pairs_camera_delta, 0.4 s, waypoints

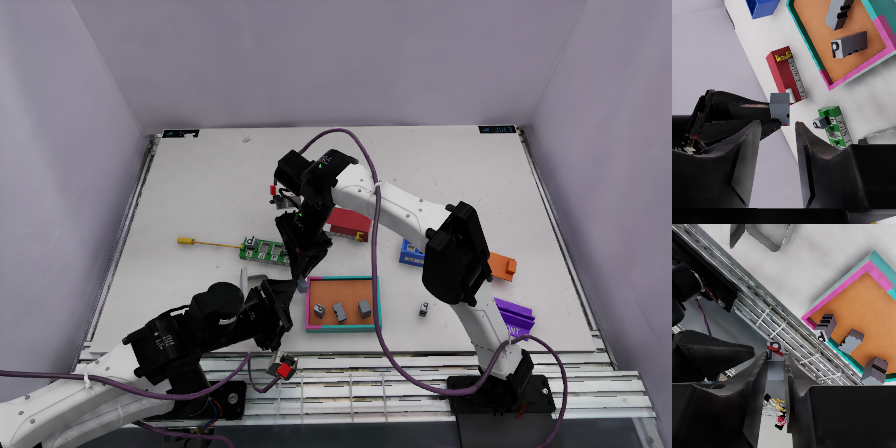R -77 97 819, -41 71 57, 75 -9 65, 15. L -89 133 783, 76 -10 65, -41 70 58, 34. Camera 881, -2 -56 -83

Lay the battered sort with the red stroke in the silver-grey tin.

R: grip=-15 | L: position x=+17 y=-4 z=+17 rotation rx=-0.5 ry=-0.4 rz=-0.5 grip=+1
